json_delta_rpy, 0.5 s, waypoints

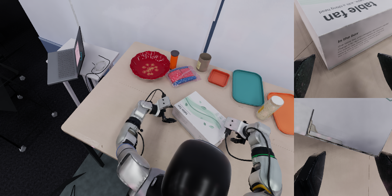R 410 -127 62, 27 22 -94, 96 2 28, 61. L 366 164 51, 51 -73 -46, -80 -60 5, 80. Camera -81 44 811, 49 30 -82, 52 -86 0

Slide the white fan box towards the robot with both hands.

{"right": {"position": {"x": 4.7, "y": -3.0, "z": 4.6}, "rotation": {"roll": -0.2, "pitch": -1.0, "yaw": -0.4}}, "left": {"position": {"x": 4.6, "y": 3.0, "z": 8.2}, "rotation": {"roll": -0.1, "pitch": -1.2, "yaw": 0.4}, "grip": 1.00}}
